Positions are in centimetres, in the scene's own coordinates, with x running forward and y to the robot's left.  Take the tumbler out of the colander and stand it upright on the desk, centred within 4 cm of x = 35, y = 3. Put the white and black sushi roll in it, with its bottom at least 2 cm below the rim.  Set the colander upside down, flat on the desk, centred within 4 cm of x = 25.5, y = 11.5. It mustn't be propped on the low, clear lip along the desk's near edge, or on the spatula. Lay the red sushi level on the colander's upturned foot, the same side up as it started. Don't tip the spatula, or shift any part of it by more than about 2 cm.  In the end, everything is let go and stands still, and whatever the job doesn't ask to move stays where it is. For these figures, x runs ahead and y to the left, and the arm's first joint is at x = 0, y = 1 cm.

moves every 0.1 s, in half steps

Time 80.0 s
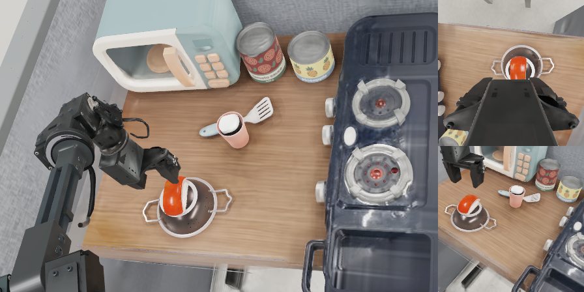C557 R426662332515599493599484493045

R495472517510498502500
R495482517508498501500
R495482517508498501500
R495482517508498501500
R495482517508498501500
R497490512
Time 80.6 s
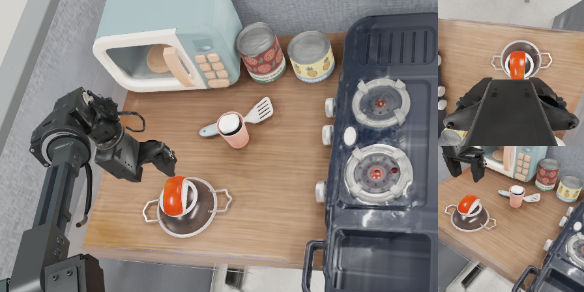C557 R426660334515599496599485493045

R500494506
R498496504
hold
hold
hold
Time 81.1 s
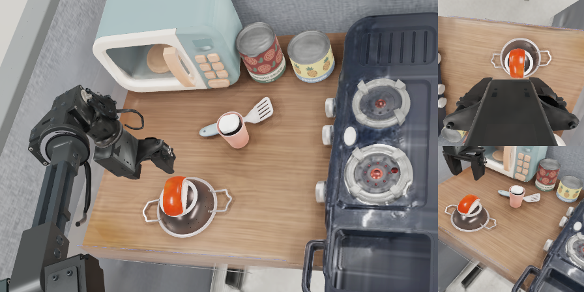C557 R426659335514599497599486493045

hold
hold
hold
hold
hold
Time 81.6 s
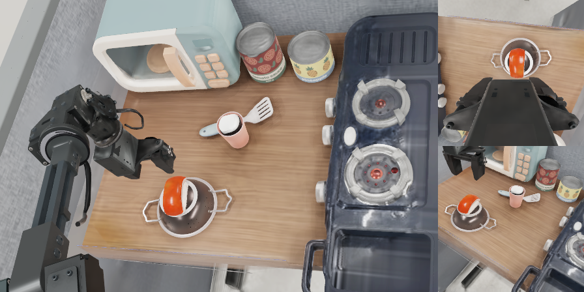C557 R426659335514599497599486493045

hold
hold
hold
hold
hold
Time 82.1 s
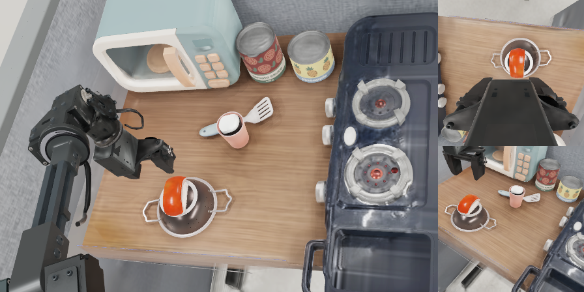C557 R426659335514599497599486493045

done
